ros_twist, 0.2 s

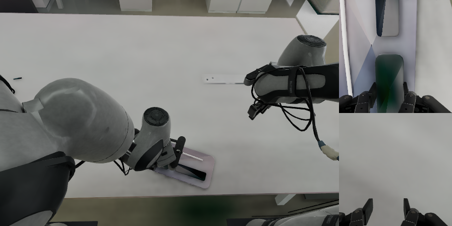R 430 -384 169, 0 0 -100, 50 -87 0, 55. L 298 16 19, 0 1 -100, -94 35 0, 45. Camera -1 3 846, 54 -5 -84, -2 -100 4

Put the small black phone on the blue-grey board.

right_twist: {linear: {x: 0.000, y: 0.000, z: 0.000}, angular: {x: 0.00, y: 0.00, z: 0.00}}
right_gripper: {position: 0.055}
left_twist: {linear: {x: 0.003, y: 0.000, z: 0.004}, angular: {x: 0.00, y: 0.00, z: 0.00}}
left_gripper: {position: 0.004}
